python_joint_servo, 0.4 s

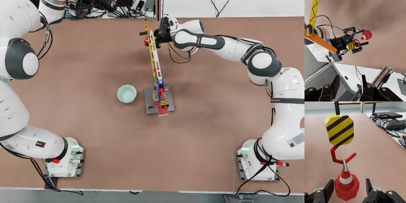R joints 0 83 62 -68 -10 163 -70, 685 69 118, 16 85 -50, 98 -17 3, 63. L joints -15 23 7 -91 -62 116 -135, 696 247 358, 12 -79 -60, 47 58 -67, 44. Camera -124 9 1060, 38 3 -93, 2 -100 -3
right.servo_j([0.003, 1.448, 1.081, -1.180, -0.167, 2.837, -1.228])
right.gripper.move(0.063)
left.servo_j([-0.261, 0.404, 0.123, -1.584, -1.084, 2.019, -2.364])
left.gripper.move(0.044)

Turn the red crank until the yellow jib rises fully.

right.servo_j([-0.164, 1.300, 1.106, -1.422, -0.172, 2.830, -1.206])
right.gripper.move(0.064)
left.servo_j([-0.268, 0.186, 0.061, -1.947, -1.322, 1.932, -2.292])
